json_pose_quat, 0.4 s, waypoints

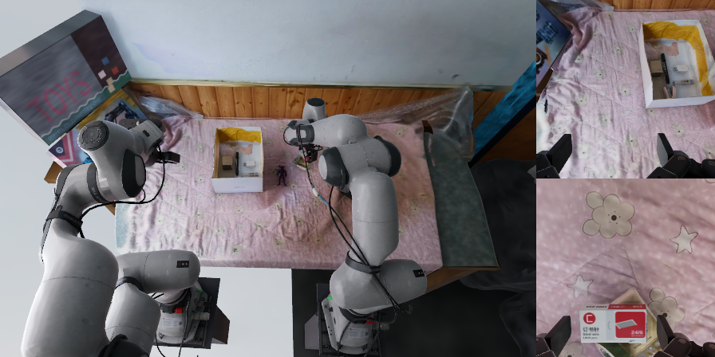R 683 -165 32, -1 0 -100, -88 -47 1, 88. L 351 356 398, 47 -3 -88, 0 -100 4, 89. Camera -194 -16 1157, 55 2 -84, 5 -100 1
{"right": {"position": [0.683, -0.165, 0.032], "rotation": [0.002, 0.858, -0.513, -0.003], "gripper": 0.088}, "left": {"position": [0.351, 0.356, 0.398], "rotation": [0.018, 0.970, 0.006, 0.243], "gripper": 0.089}}

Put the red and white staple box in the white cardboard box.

{"right": {"position": [0.684, -0.166, 0.032], "rotation": [-0.002, 0.861, -0.509, 0.001], "gripper": 0.049}}
